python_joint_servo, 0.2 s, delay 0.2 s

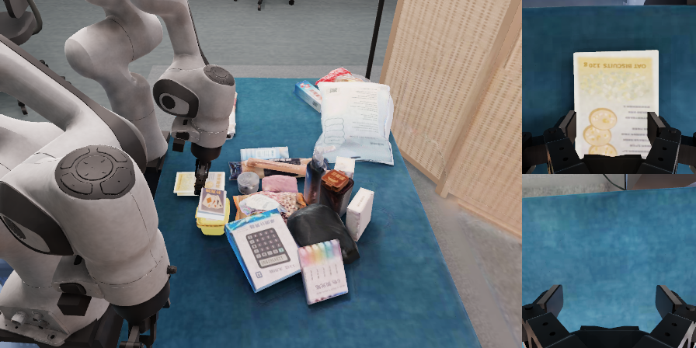R joints -21 -45 -12 -175 -11 129 112, 234 -386 191, 0 0 -100, -2 100 0, 85. L joints -31 0 -5 -174 -28 162 122, 195 109 25, -22 -2 -97, -7 100 0, 62. Camera 406 -653 770, -4 73 -68, 100 6 0
right.servo_j([-0.365, -0.789, -0.212, -3.046, -0.193, 2.258, 1.951])
right.gripper.move(0.085)
left.servo_j([-0.537, -0.003, -0.093, -3.032, -0.481, 2.823, 2.127])
left.gripper.move(0.062)

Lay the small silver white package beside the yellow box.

left.servo_j([-0.516, -0.161, -0.078, -3.059, -0.361, 2.697, 2.035])
left.gripper.move(0.085)
